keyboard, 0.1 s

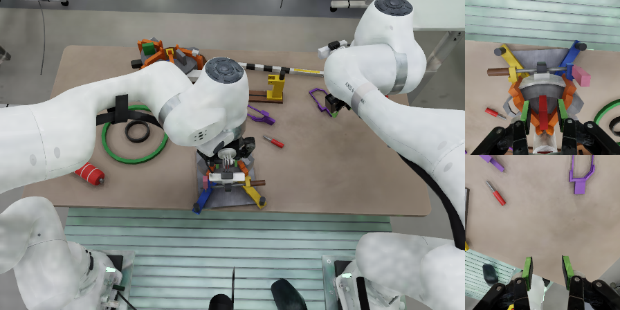R 301 828 537, 0 100 -1, 87 0 49, 40. L -4 862 397, 1 100 -6, -99 0 -10, 41. Camera 1036, 1 90 44, 100 -1 0

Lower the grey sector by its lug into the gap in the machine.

L> f3
